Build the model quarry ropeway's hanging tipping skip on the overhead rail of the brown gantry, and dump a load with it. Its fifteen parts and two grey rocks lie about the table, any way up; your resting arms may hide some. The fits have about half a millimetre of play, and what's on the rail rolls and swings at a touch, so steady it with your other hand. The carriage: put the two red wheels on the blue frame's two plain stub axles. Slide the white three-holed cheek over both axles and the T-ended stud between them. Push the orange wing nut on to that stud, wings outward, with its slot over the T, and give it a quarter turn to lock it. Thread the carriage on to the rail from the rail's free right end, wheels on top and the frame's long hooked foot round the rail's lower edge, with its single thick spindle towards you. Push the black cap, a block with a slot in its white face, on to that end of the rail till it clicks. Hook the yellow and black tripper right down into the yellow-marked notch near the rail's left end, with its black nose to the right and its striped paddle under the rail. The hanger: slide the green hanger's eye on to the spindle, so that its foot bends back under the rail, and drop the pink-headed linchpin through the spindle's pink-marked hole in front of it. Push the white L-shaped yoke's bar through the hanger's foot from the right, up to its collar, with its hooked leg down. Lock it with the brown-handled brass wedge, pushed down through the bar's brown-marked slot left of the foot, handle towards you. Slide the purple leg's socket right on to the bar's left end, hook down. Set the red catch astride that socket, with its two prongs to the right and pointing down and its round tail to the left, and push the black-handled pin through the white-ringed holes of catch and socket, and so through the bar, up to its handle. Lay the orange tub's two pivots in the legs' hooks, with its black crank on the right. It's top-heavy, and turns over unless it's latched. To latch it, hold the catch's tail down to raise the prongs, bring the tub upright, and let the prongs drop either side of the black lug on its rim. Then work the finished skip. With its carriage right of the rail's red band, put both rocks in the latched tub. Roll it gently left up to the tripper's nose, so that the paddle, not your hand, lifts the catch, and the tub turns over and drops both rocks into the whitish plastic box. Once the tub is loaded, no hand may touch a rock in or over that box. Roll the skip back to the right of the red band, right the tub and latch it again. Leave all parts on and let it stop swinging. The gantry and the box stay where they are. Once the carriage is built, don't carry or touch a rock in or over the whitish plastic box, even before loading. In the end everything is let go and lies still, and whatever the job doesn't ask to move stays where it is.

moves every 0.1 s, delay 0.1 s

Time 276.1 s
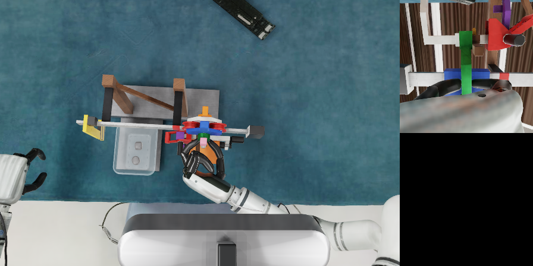C579 R507715293506509599400501506014e601685245 L410737280553580528502465594030e392663225

R507500500e506500494
R506500500e506501494
R506500501
R504500501
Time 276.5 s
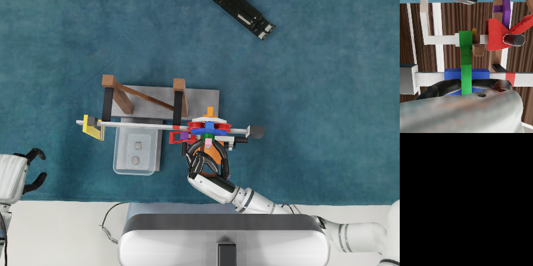C579 R509715293506509599400501506014e603685243 L410737280553580528502465594030e392663225

R503500501
R502500500
hold
hold
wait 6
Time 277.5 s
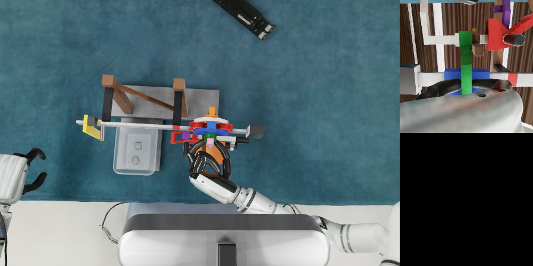C579 R510715293506509599400501506014e604684243 L410737280553580528502465594030e392663225

R500500501500500500526 L512501500500500493513
R500500501500500500526 L525501499501500487513
R499499487500500500514 L543502498502501480509
R499498474 L554501497502501475500
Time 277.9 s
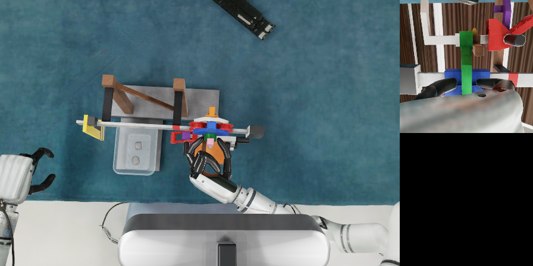C579 R510715292507508599400501507030e604684243 L417737280563572529498465593039e392667225

R507505472506493489500 L562501497499502474500
R517511479513486478500 L565500498498502475500
R526516490519484471500 L568499500495503479500
R528516496523483469500e510452502 L569498501493504481500
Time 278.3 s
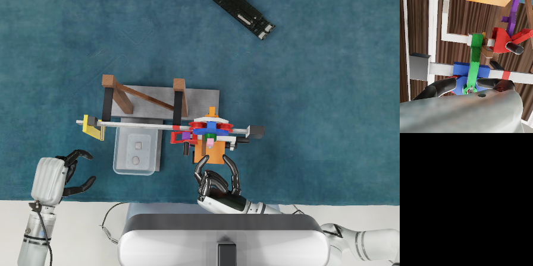C579 R514717283495496600402521496030e608677241 L442737279585547526488469594040e396678227

R529517501524483469500e506457501 L567498506489505485500
R528516503525484469500 L567498509485505488500
R527515504526484469500 L557499522483507486500
R526515506525484470500 L547502532483510483500
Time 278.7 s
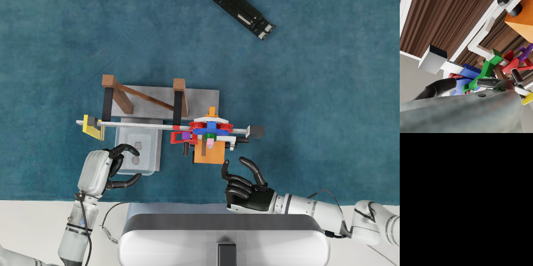C579 R525724282464471589423563489030e610660243 L469736282595530513490489599040e402682236

R525515509525484470500 L527505535490510484500
R523514511526484470500 L514506531496509483500
R521514513525484471500 L511507522499507486500e508516501
R520515514525484471500 L516506514501506489500e510521500
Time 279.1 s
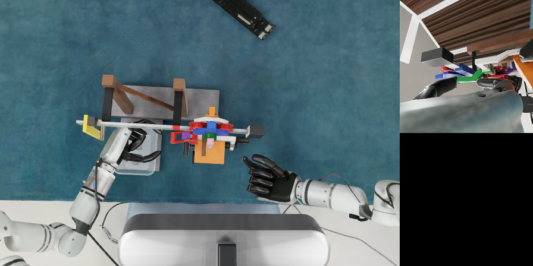C579 R534730285431465563458591504030e608648243 L479737296600504499501503600040e408679245

R518516516525483471500e497487498 L519503505501503494500
R516516518524483472500 L521502500
R511517519525482473500 L514499499500501499466
R509519519524482474500 L505500500499500499466
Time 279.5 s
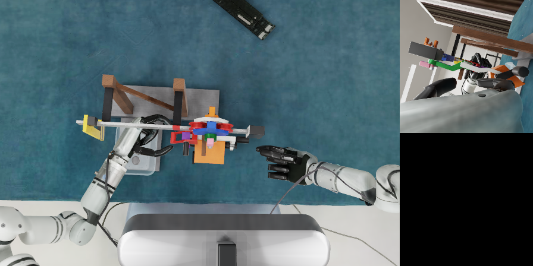C579 R542737291407482531493594533030e607644243 L486738298600497495505502600034e411684245

R504522518524482476500 L500501500500500500487
R500525517525481477500 L500501500500500500490
R495526515524484482500 L501501500500500500490
R492526513523485486500 L501501500499500500490
